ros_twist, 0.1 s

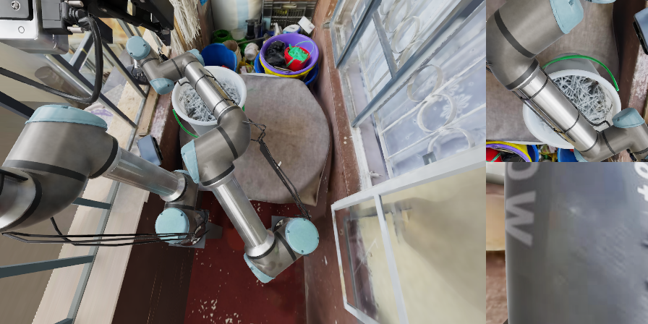R 716 408 198, 48 10 -87, 88 -2 48, 86. L 258 142 714, 47 2 -88, -1 100 2, 88. Camera -21 -46 907, 38 5 -93, 7 -100 -3

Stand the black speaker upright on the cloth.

right_twist: {linear: {x: 0.001, y: -0.004, z: 0.010}, angular: {x: 0.00, y: 0.00, z: 0.00}}
right_gripper: {position: 0.045}
left_twist: {linear: {x: 0.000, y: 0.000, z: 0.000}, angular: {x: 0.00, y: 0.00, z: 0.00}}
left_gripper: {position: 0.088}
